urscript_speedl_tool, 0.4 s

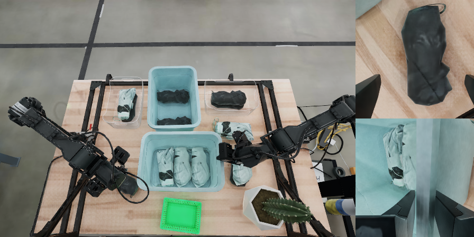R 155 760 173, -68 73 3, 73 68 -2, 16. L -260 805 120, 11 99 -7, -56 0 -83, 80. Camera 934, -1 91 41, 100 1 0

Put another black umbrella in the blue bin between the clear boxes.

speedl(in_tool([0.000, 0.000, 0.000, 0.00, 0.00, 0.00]), a=5) # right
rq_move(255) # right
speedl(in_tool([-0.010, 0.011, 0.020, 0.00, 0.00, -0.07]), a=5) # left
rq_move(0) # left
